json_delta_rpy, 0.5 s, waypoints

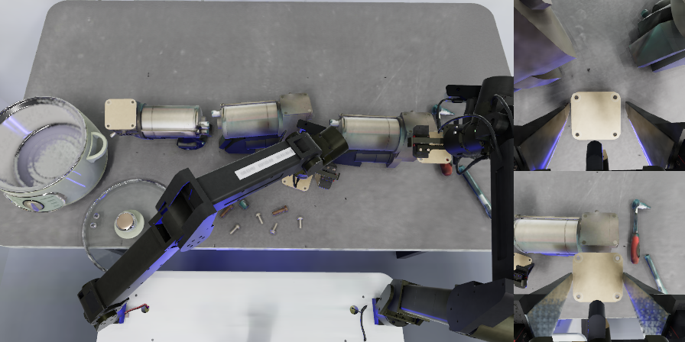R 316 -378 196, 34 0 -94, -2 -100 -1, 70. L 330 -125 13, 26 -7 -96, -33 -95 -2, 81. Camera 9 -13 861, 35 0 -94, 0 -100 0

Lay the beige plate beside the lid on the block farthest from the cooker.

{"right": {"position": {"x": 0.3, "y": -0.3, "z": 0.4}, "rotation": {"roll": 0.1, "pitch": -0.1, "yaw": 0.0}, "grip": 0.63}, "left": {"position": {"x": -9.3, "y": -24.4, "z": 93.0}, "rotation": {"roll": -6.7, "pitch": -10.4, "yaw": -11.0}}}
